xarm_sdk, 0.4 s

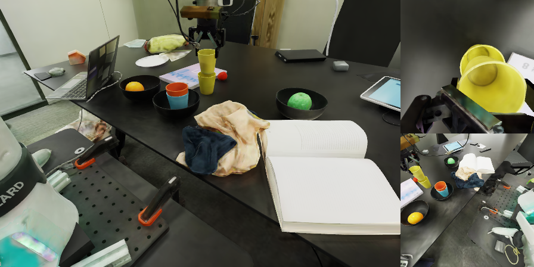R 721 242 160, 0 0 -100, -32 95 0, 78. Camera 47 -307 419, 60 53 -60, 65 -76 -2
arm.set_servo_cartesian([721.1, 242.1, 160.0, 179.9, -0.2, -161.5])
arm.set_gripper_position(750)

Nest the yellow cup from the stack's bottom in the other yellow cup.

arm.set_servo_cartesian([722.4, 243.4, 145.5, 180.0, 0.4, -162.3])
arm.set_gripper_position(370)
